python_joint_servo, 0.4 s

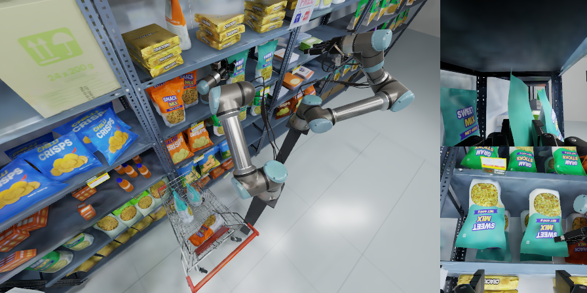R joints 129 -159 123 -103 -138 31, 131 -283 393, 87 -25 -42, 28 96 -1, 79. L joints 53 -40 73 -229 -149 167, 552 -224 234, -12 -98 14, -99 12 -2, 28. Camera 5 788 844, 32 -50 -81, -84 -54 0
right.servo_j([2.250, -2.783, 2.140, -1.805, -2.408, 0.545])
right.gripper.move(0.079)
left.servo_j([0.934, -0.691, 1.278, -4.005, -2.606, 2.922])
left.gripper.move(0.028)

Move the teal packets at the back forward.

right.gripper.move(0.080)
left.servo_j([0.926, -0.679, 1.271, -4.008, -2.603, 2.911])
left.gripper.move(0.000)
